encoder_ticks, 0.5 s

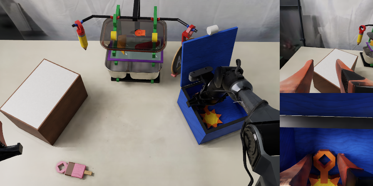R joints 5 113 -74 6 49 -20, 393 -251 69, 14 6 -99, 36 -93 0, 47. L joints 6 18 -28 17 27 -16, 192 330 322, 97 19 -17, 19 -98 -3, 39. Camera -20 -20 849, 50 0 -86, 1 -100 0
2100,3332,1201,2117,2604,1820,47,2122,2253,1726,2240,2354,1861,39

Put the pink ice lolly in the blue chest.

2100,3322,1206,2124,2596,1814,47,2122,2253,1726,2240,2354,1861,40
